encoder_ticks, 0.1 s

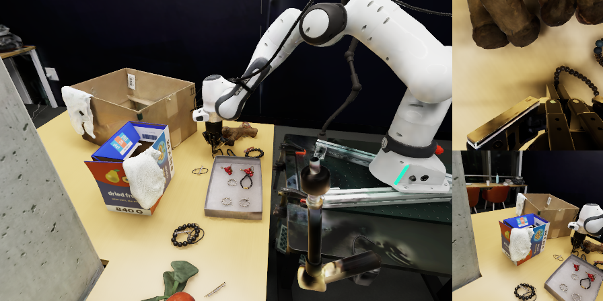R joints -28 61 14 -86 -22 145 -65, 655 -181 13, 0 -1 -100, -88 47 0, 6. Camera 404 752 683, 17 -80 -57, -98 -21 0
1729,2747,2205,1065,1793,3702,1314,6

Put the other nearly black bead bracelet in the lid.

1728,2739,2205,1052,1792,3706,1316,0
